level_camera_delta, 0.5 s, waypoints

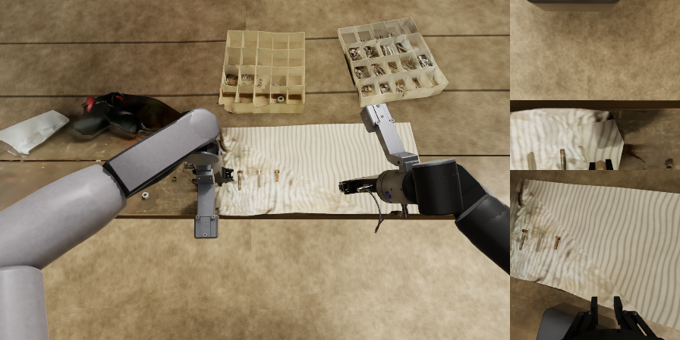R 181 747 347, -28 87 40, 95 20 24, 20. L -107 824 390, -1 99 16, -100 0 -2, 12. Camera 858, -2 89 46, 100 2 0

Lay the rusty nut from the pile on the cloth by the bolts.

R500500500500500500499 L525498493500501500493
